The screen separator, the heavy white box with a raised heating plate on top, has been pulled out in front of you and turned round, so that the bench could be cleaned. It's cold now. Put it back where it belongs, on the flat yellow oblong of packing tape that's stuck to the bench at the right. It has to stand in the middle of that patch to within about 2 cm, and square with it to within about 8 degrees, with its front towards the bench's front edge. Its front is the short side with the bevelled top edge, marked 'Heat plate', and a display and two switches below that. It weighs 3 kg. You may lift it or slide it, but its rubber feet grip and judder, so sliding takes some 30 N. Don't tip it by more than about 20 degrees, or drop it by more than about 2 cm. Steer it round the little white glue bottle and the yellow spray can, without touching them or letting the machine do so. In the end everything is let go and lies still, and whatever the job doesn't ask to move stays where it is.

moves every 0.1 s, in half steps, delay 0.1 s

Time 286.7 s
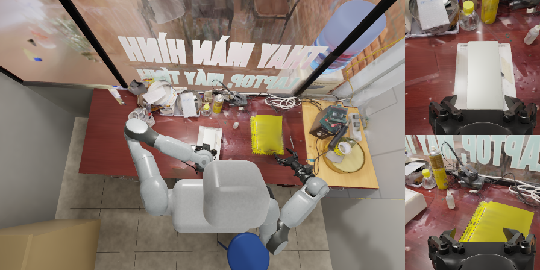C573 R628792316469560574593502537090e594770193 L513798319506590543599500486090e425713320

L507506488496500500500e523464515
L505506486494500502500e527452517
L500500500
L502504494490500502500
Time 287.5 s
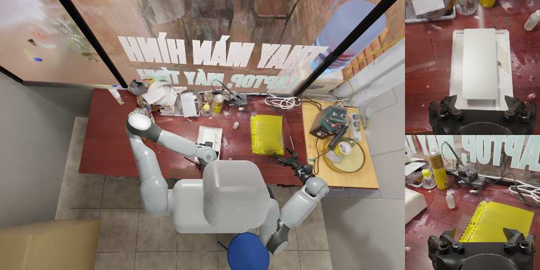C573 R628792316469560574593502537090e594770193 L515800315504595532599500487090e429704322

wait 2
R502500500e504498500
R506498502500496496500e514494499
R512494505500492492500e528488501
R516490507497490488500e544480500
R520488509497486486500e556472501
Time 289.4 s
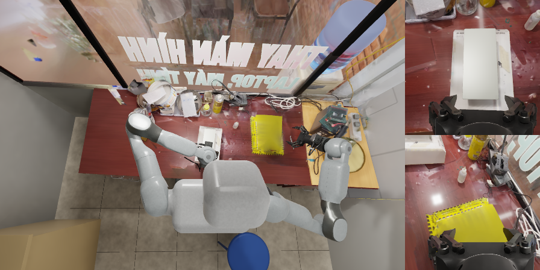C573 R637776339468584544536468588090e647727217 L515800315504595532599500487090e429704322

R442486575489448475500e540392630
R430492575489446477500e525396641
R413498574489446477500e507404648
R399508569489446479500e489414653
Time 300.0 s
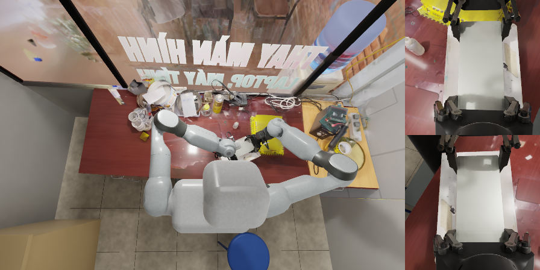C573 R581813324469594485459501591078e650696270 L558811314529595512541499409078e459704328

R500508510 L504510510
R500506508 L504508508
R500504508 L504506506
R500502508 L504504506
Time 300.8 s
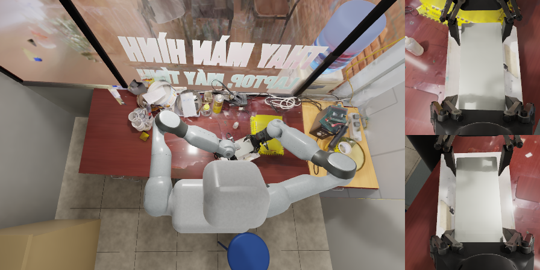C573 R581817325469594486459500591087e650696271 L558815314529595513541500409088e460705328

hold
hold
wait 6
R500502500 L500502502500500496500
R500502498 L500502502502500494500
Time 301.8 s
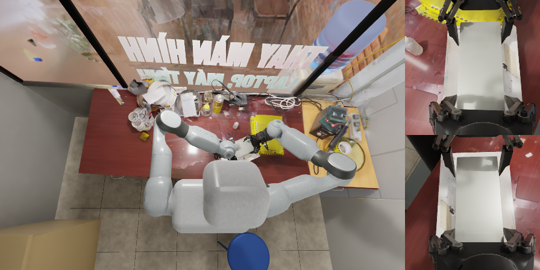C573 R581817324468594486459499591088e650696271 L558816314530594514541500409089e460705328

R500504498496500504500 L500504500505500488500
R500504498494502508500 L506500500509500478500
R502504500494502508500 L502502496511502473500
R500502500494500510500 L504502494511502471500e433558487
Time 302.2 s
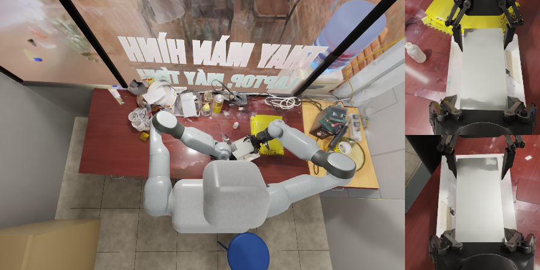C573 R581818324464592484459500591088e650697271 L560816316541589520542501409089e454709328

R500500500496500510500 L504500490511502471500e429568481
R500500502496502510500 L504498492511500469500
R498498500494502510500 L504494492511500469500
R500500500494500508500 L502498492511500471500
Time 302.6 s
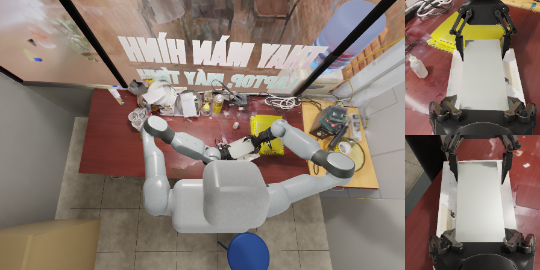C573 R580818323457588481459499591088e649697271 L561815316560575528541501409089e442719324

R498498502494500510500 L502498492511502471500e449554470
R498498502494500510500 L502498494511502471500e448556466
R500500502496500508500 L502498496509500474500
R498500502496500508500 L502498496509500476500
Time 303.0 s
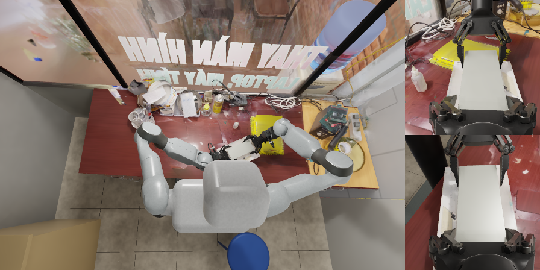C573 R580817323451584478459500591088e649698273 L562813316574558534541500409089e432728320

R500498502496500506500 L496500498507500486500
R502498504 L494502496504500494500
R500498504500500500472 L500496500502500496471
R496500502500500500472 L502502500500500498471
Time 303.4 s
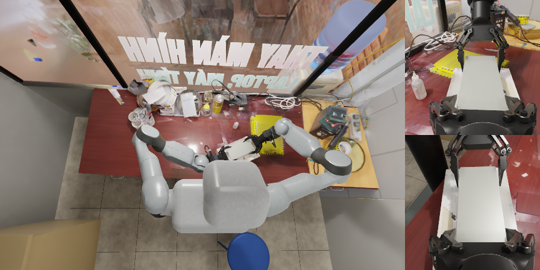C573 R580817323448582477459500591084e649699274 L562813316579549536541500409085e430731317

R496500500500500500480 L502500502500500498480
R498500500500500500482 L502500502500500500483
R498500500500500500482 L502500502500500500483
R498500498500500500482 L502500502500500500483
R498496502 L500494504
R498490504 L500490506
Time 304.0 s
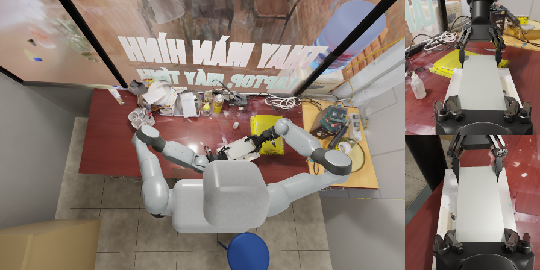C573 R580817323448582477459500591078e649698274 L562813315579549536541500409078e430732317

R498486504 L502484508
R498482506 L502478510
R498480508 L502474510
R497478512 L503472514
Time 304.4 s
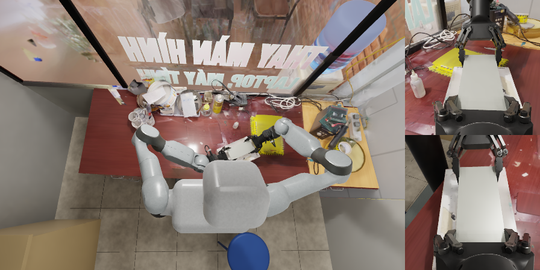C573 R580816323448582476459501591078e649698273 L562812315579551535541499409078e429730317

R498478510 L503470514
R498476510 L505468512
R500476510 L505468512
R500478510 L505468512
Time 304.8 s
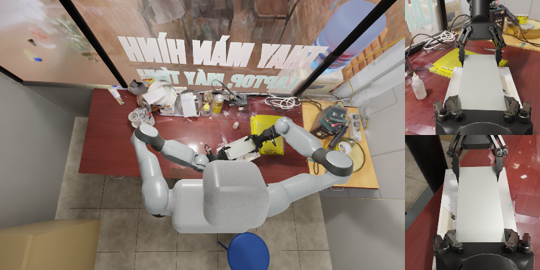C573 R580814323448582476459501591078e649698273 L561810315579551535541499409078e429729318

R502480508 L507470512504500496490
R504480508 L510470510504500496490
R516484503502504502490 L520474509504504496490
R526488501502506502490 L528478507504506496490e506504502
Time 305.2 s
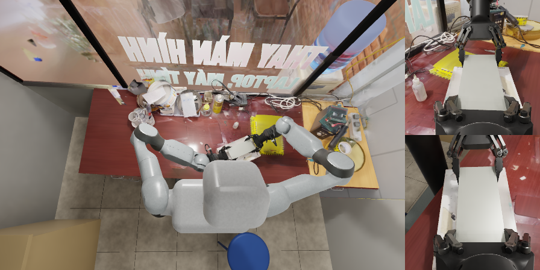C573 R580812323448582476460501592078e650698271 L562808315579551534540499408078e429728318

R538490498502508500490 L540480506504508496490e514510503
R544490496502510500490 L548480504504510496490
R548490494502512500490 L550480504504510496490
R548492492502512502490 L550480502504510494490
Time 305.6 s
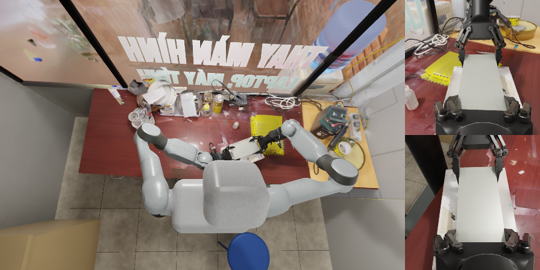C573 R588812321447582480466501594078e652699263 L569808314581551529534499406078e433729319

R548492494502512502490 L550480504504512494490
R550492496502512502490 L552480506502512496490e520516499
R550490496504510500490 L552478506504510496490e518522497
R550490496504510500490 L552478504504510494490
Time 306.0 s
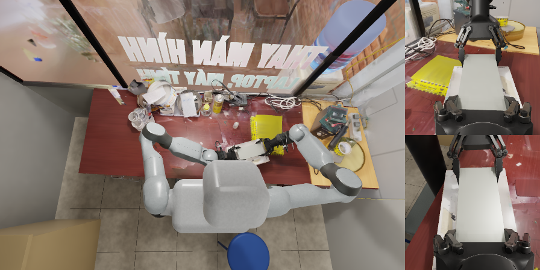C573 R597812318445582484474501596078e654702253 L578808313583551522526499404078e439731320

R548490496502512502490 L552478504502510494490
R548490496502512502490 L552478506502510496490
R548490498504510500490 L552478506504510496490e522522495
R548490500504510500490 L552476508504510496490e518530491
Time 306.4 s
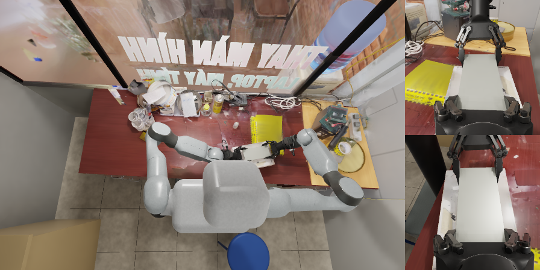C573 R607812314444582488481502598078e655704244 L587808311585551515518499402078e445733321

R548488498504512500490 L554476505502510494490
R550490496504512502490 L554476503502510494490
R548490498504512502490 L554476505504510494490
R548488500504512500490 L552476508504510494490e526526491
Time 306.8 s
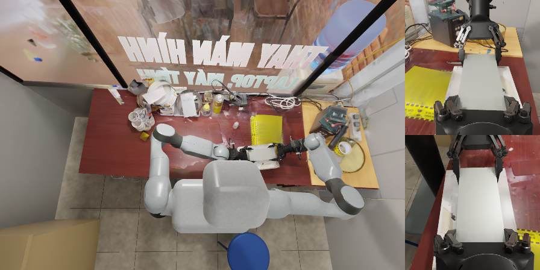C573 R616812311443582492489502599078e655707236 L596809310586551509511499401078e451737320

R548488500504512500490 L552476508504510494490e523532487
R548490498504510500490 L554476505502510494490
R540492498504508500490 L546476504502508494490
R532490502504508502490 L538476508502506494490e520518491
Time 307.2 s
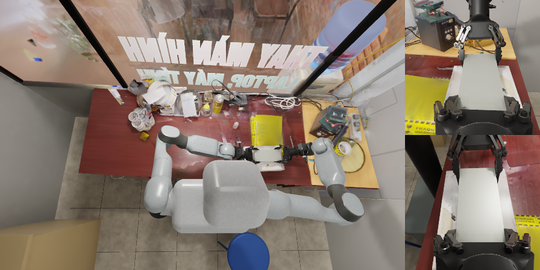C573 R625812309443582497497502600078e654709230 L605809309586551502503499400078e457741319

R520488507504504502490e500492496 L529474511502504494490e505524488
R514490507e500488500 L520474509
R506498510 L512486509
R502506510 L508494510
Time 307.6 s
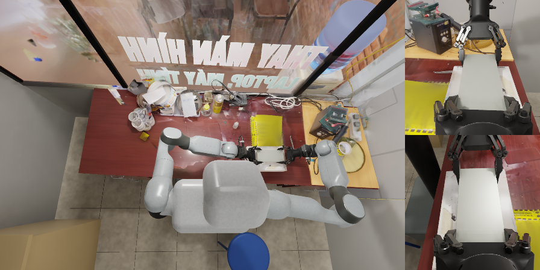C573 R628812308443582499500501600078e654708229 L608809308586550500500499400078e460744317

R500508508 L506498510e493526484
R500506506 L506498508e493532482
R500504506 L508494506
R500502508 L506492508
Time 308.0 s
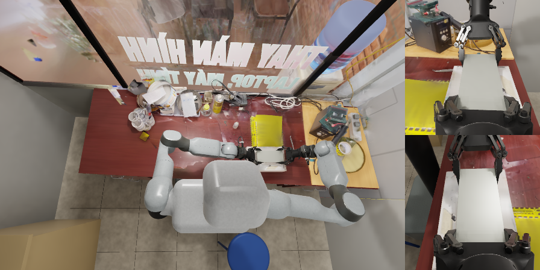C573 R629815308443582499500501600078e654708231 L608812308587550500500499400078e459749315

R500496508 L506486508
R498498506502500500514 L506488506502500496514e493518488
R498500504502500500512 L504492504502500498512e493524484
R498498504502500500509e500490504 L502494506500498498510
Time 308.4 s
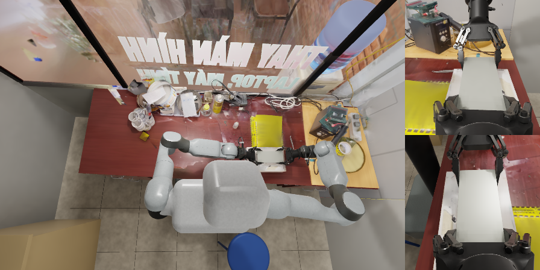C573 R629816308443582499499501600083e654708231 L609811308587549500500500400083e459751314

R500500500e500488502 L500502498
R500504494 L500502494
R500502496
R500500500 Le496510492
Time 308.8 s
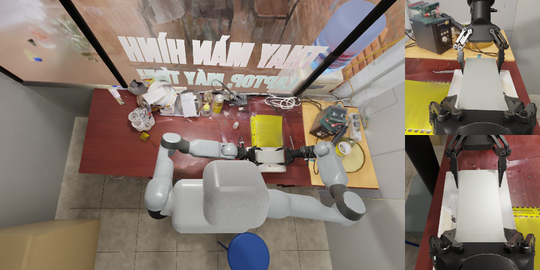C573 R629816307443582499499501600088e654706231 L610811308587549501501499400089e459753312

Le496510492
hold
hold
hold
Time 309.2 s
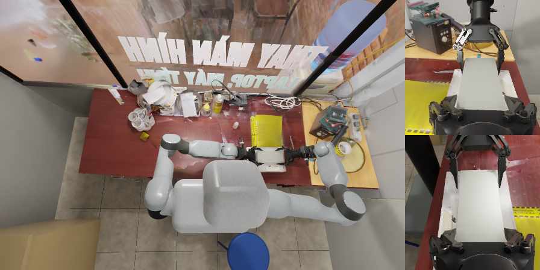C573 R629816307443582499499501600088e654706231 L610812308587549501501500400089e459754311

hold
hold
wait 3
L492498500
L486494501
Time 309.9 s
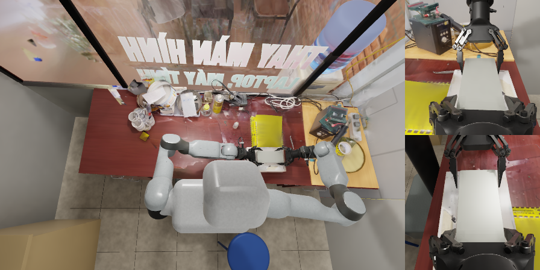C573 R629816308443582499499500600088e654706231 L609811308587549500501500400089e457754311

R500502502 L464482502
R500506502 L446470503
R500506500 L456474502e452502492
R500504498 L458474500e451504488
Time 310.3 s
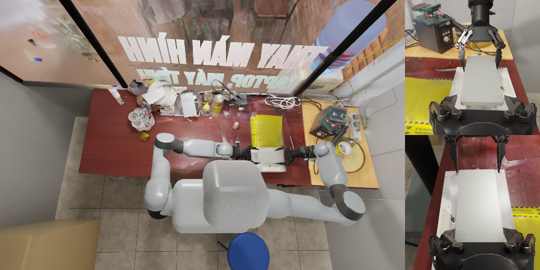C573 R629816308443582500499500600088e654706231 L601808309587549501501500400089e449752312

R500504498 L446470499
R500506500 L436468505
R498504500 L462476500
R492502500 L462480498
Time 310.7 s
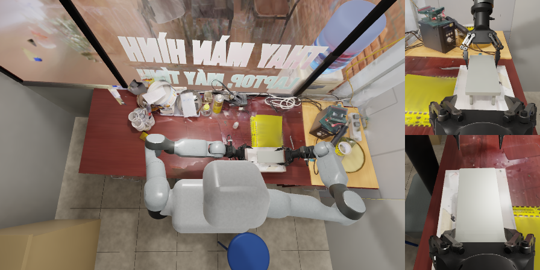C573 R629817308443582500499500600088e654706232 L590803309587549501501500400089e438750310

R486500499 L446476501
R484500499 L434472507
R492500498 L462478502
R476500499 L460480502
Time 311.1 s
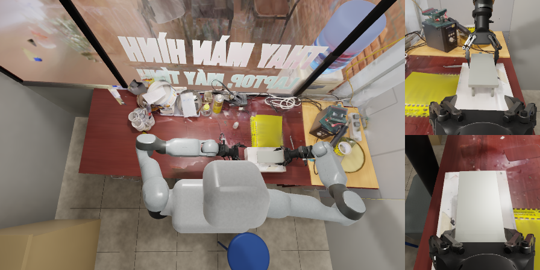C573 R626817308443582499499500600088e654706232 L580799310587549501501500400089e427746308

R456500500 L444476503
R442498501 L432474511
R464498500 L462480502
R462498498 L462482504
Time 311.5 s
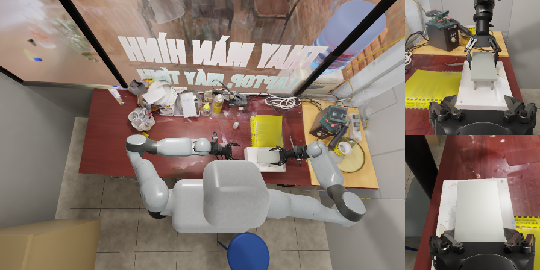C573 R618817308443582499499500600088e654706230 L569795311587549501501500400089e417741305

R450500498 L446478505
R436498499 L432476511
R460500498 L460482504e463488476
R462500496 L460482506e465490472
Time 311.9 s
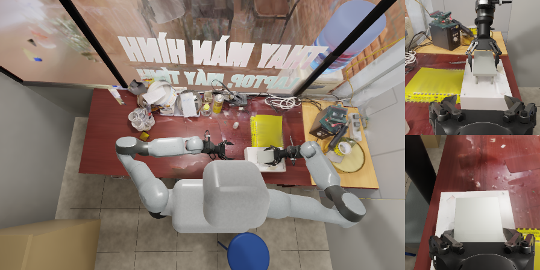C573 R609817308443582500500500600088e654706230 L558791312587549501501500400089e407736301

R454502498 L446480505
R448500496 L442480511
R462500496 L460482506
R478500497 L468486506
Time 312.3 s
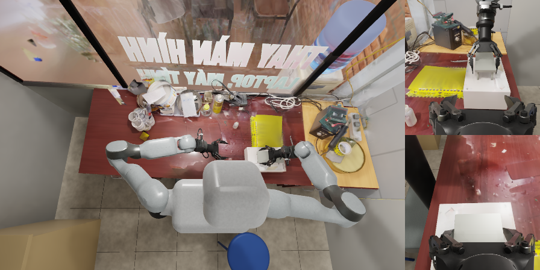C573 R601817308443582500500500600088e654706230 L548788313587549500501499400089e399732294

R488500499 L470488505
R492502498 L472490505
R492502498 L478492505
R494502496 L484492505
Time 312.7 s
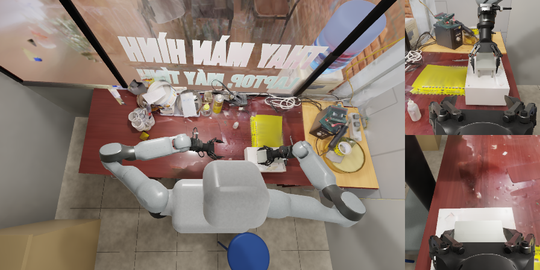C573 R598817308443582500500500600088e654706231 L541786314587549500501500400089e394729290

R494500498 L488492505
R496500498 L490494502e491502486
R496500498 L492496502e493504488
R496500500500502500471 L492498500
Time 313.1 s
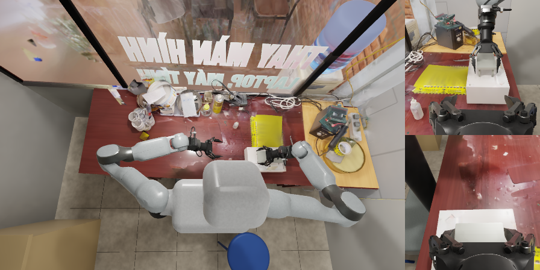C573 R597817308443582500499500600088e654706231 L539785315587549500500500400089e392728288

R498502500500502500471 L490496500
R498500500500500500481 L490496502
R498500502500500500483 L494496504
R498500502500500500482 L498498502
